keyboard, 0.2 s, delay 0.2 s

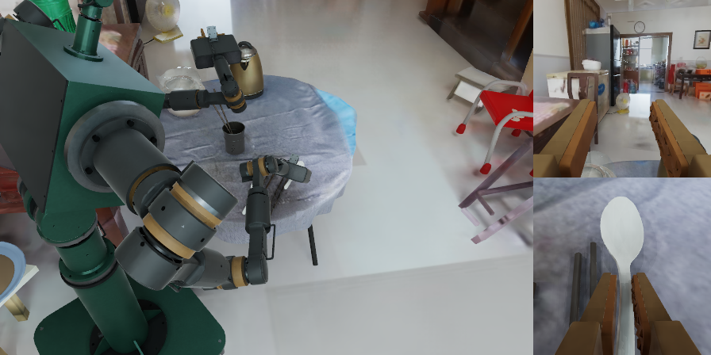R 95 883 956, 28 71 65, 91 2 -42, 8. L -191 515 1236, -31 -21 93, 95 0 32, 29. Camera 926, 0 69 73, 100 0 0

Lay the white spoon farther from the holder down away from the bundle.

R> r2 w1 x8
